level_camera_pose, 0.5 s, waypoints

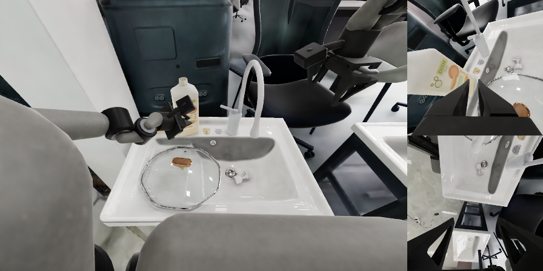R 298 203 347, 0 100 0, -17 0 99, 86. L -55 365 422, 61 51 61, 41 45 -79, 17. Base. Camera 500, 0 72 69, 100 0 0
R574551337500600500483500599086 L486591355561551561541545421017 B500500500

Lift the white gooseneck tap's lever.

R575551337500600498483502599087 L501589362558549565536557426002
